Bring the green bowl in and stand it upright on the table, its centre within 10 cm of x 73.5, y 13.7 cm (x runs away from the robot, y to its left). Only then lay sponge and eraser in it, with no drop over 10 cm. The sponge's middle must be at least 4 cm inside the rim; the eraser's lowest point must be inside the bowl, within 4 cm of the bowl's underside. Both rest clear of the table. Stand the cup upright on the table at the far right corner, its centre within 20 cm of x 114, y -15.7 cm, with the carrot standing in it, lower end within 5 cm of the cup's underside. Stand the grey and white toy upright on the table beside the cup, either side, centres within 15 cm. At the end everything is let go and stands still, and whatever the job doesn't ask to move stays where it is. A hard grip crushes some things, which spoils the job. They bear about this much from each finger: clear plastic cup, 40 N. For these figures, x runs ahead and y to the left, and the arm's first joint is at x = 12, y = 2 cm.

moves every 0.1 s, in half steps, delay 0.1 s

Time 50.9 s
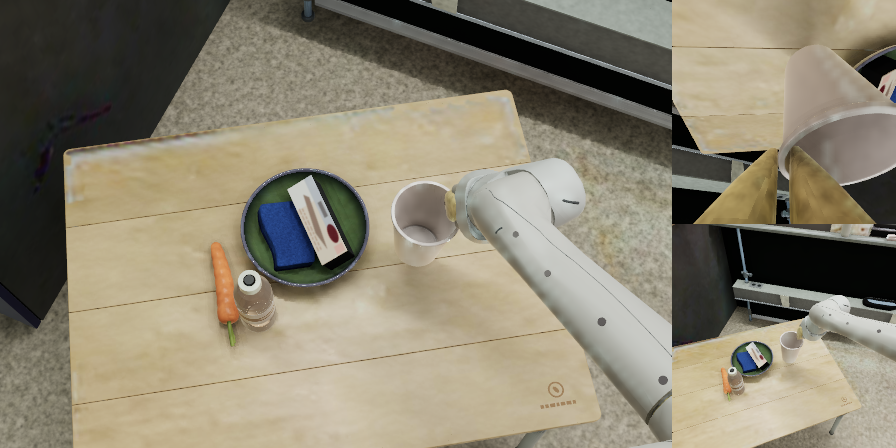C566 R544784384480589542597512521010e571683270

R530512558498510502500
R532514557498512502500
R534518557498512500500
R532520555498510500500
R530520556498510500500
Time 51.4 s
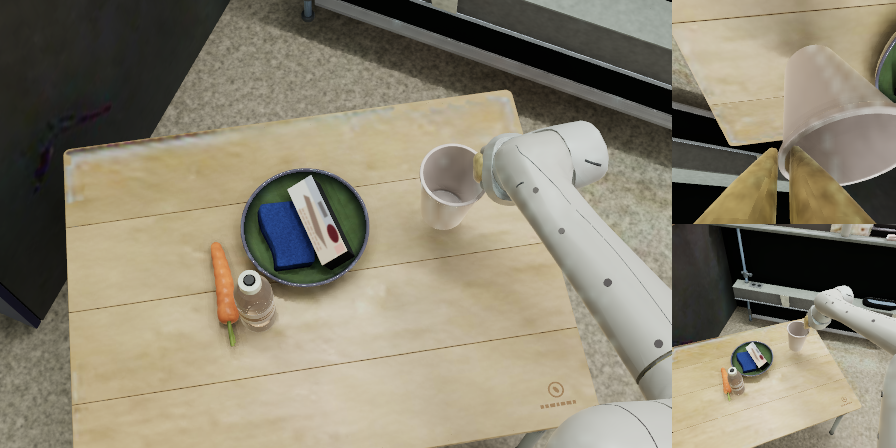C566 R555785399485589544599512510010e570690279

R532522557498510500500
R530524558500510502500
R530528556500512502500
R531532554498512500500
R529534554498510500500
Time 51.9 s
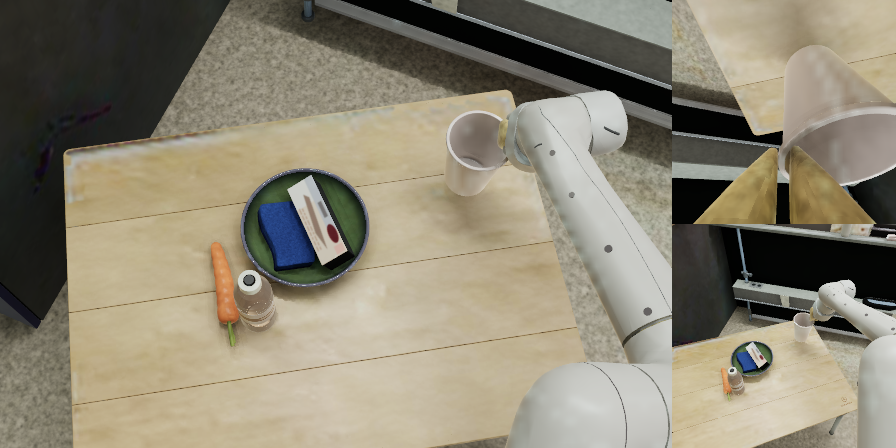C566 R566787413490588546599512498010e568701290

R523538553498510500500
R520540545498508500500
R510534533498506500500
R506534523498504500500
R503532518498504500500
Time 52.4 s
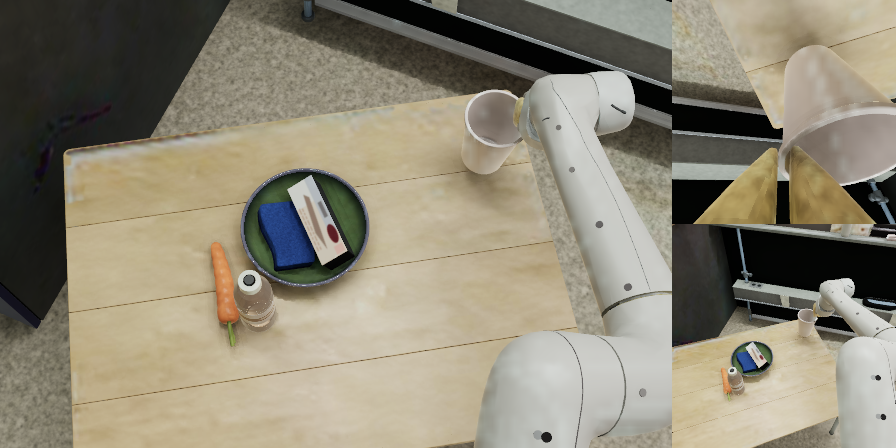C566 R574793424494588546599512490010e564713300

R502532514498504500500
R498524511
R495522505
R494520503
R494520503
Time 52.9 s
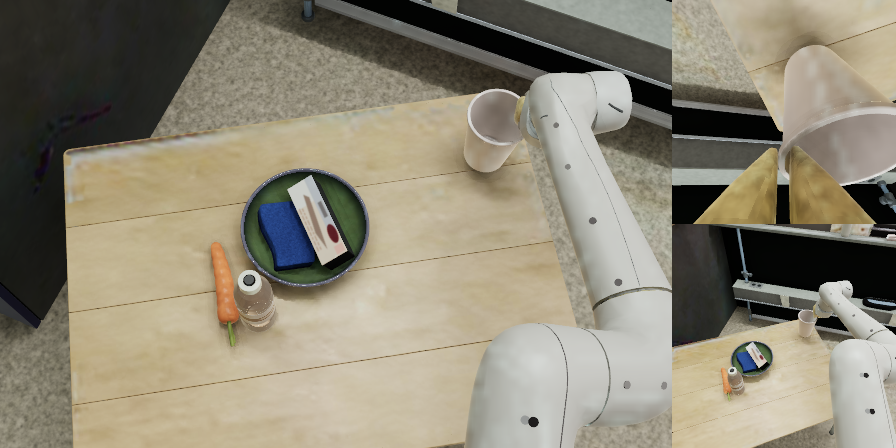C566 R576798426495589546598512487010e563718303

R494520503
R494520501
R494518501500502500500
R494514501
R494508501
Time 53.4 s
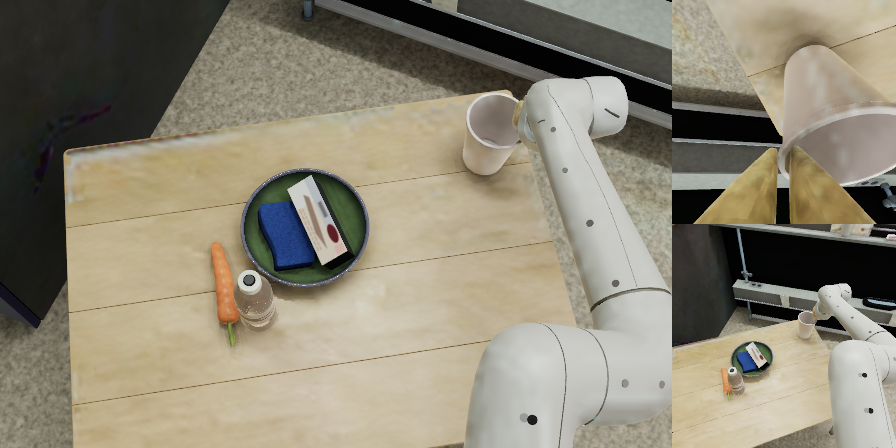C566 R576801427496589546598512486010e563719304

R494506501
R494506501
R496504501
hold
hold
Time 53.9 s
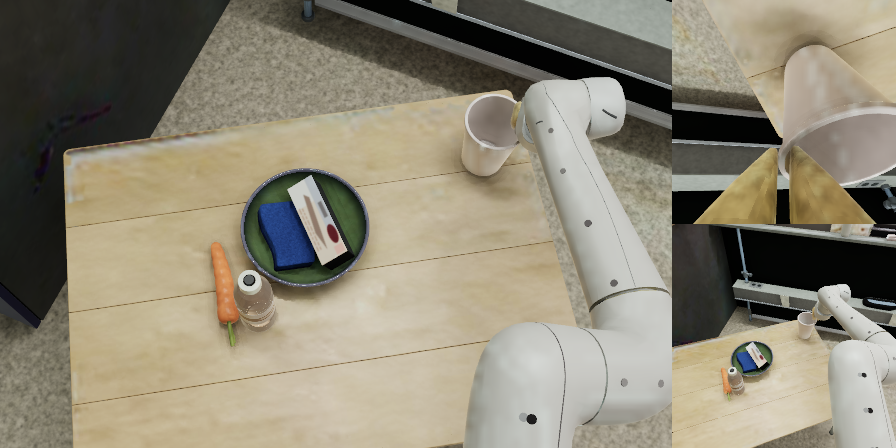C566 R575802427496589546598512486010e563719304

hold
hold
R500500500500498500533
R500500500500498500533
R500500500500500502521
hold
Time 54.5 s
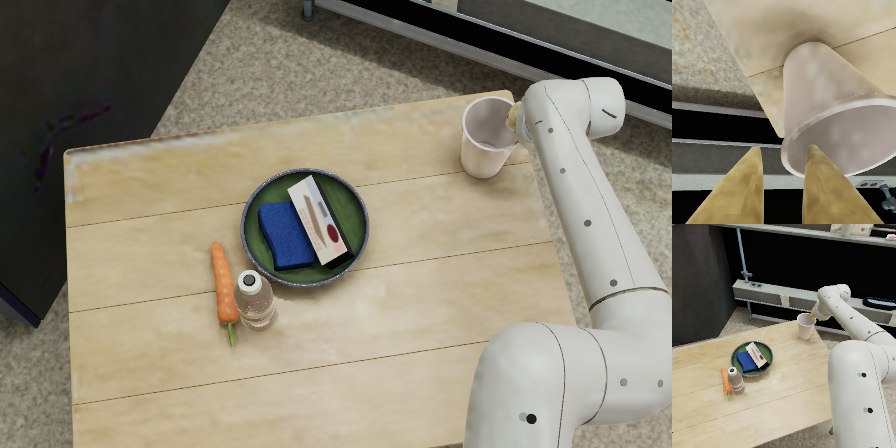C566 R575802427495589546598512487040e563720304

hold
hold
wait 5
R500468490500500500540
R501436482500498500540
R499432482504496499540
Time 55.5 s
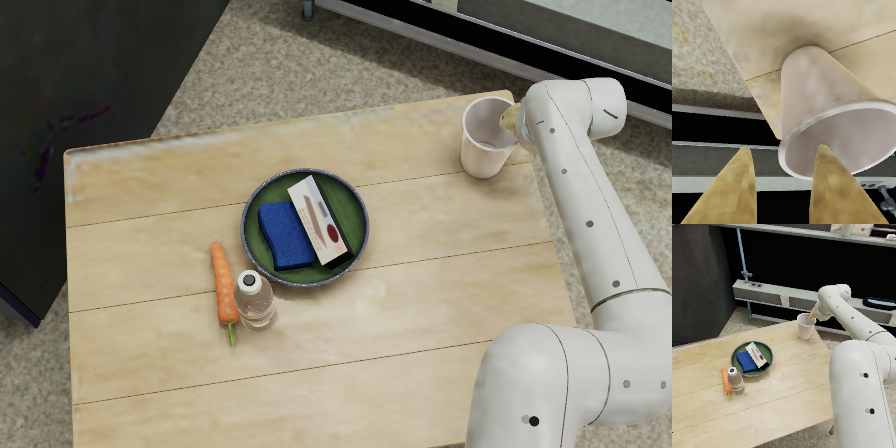C566 R575799425494589545598513487065e564718302

R491450483506492499530
R475462472506486501518
R463458462508482501506
R470462465508484501500
R469464463508484501500
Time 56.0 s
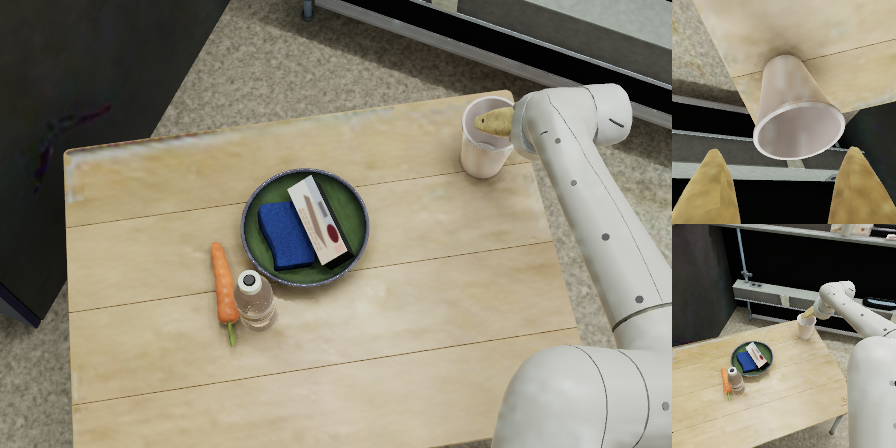C566 R568790418488587548599514499104e567706294

R460472456508482501500
R463474460508484501500
R463476460508484501500
R456480457508482501500
R463480460506484501500
